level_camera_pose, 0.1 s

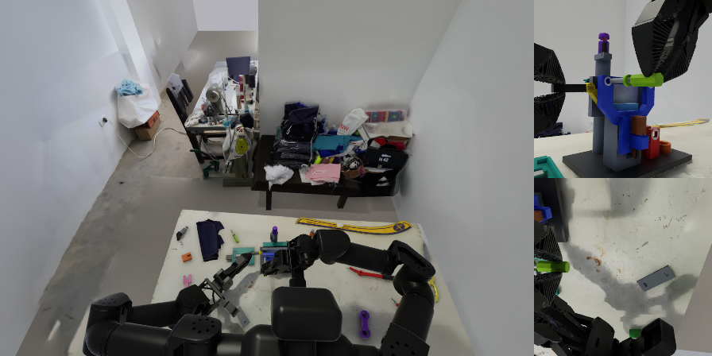R 10 1041 373, -50 87 1, -86 -50 -6, 12. L -61 1060 449, 69 -3 72, 4 100 0, 10. Camera 1182, 1 77 63, 100 -1 0
R503760343450587501414450494012 L485765362569497572504600500010

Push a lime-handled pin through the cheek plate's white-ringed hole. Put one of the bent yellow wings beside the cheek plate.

R503760343450587501414450494000 L486763362569497572504600500000
